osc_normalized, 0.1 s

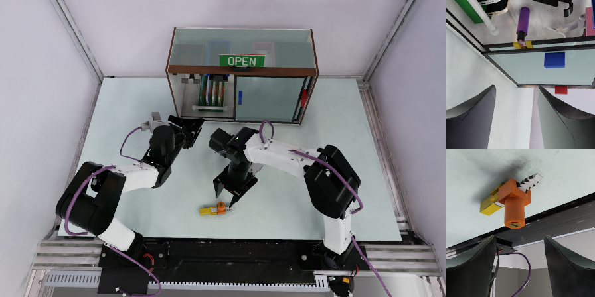R 160 21 88, -21 15 -97, -63 -78 2, 50. L 398 113 151, 93 -31 -22, 12 -31 94, 43. Camera -169 6 955, 51 2 -86, 2 -100 -2

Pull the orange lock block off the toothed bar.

[-0.008, 0.002, -0.027, 0.000, 0.000, 0.000, -0.15, 0.000, 0.000, 0.000, 0.000, 0.000, 0.000, -0.02]
